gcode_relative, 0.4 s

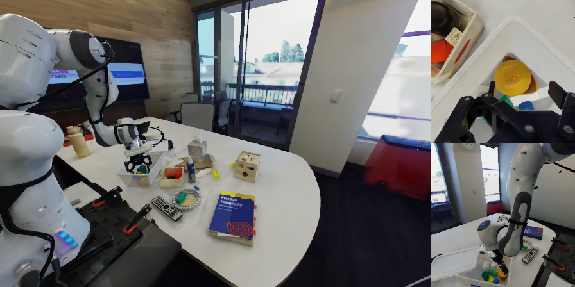R 417 238 77, -9 -24 -97, -93 37 0, 80. Camera -7 -537 643, 78 45 -43, 50 -87 -1

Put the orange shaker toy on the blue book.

G91 G1 X-0.3 Y0.1 Z-0.3 A0.0 B0.0 C0.0 S80.4
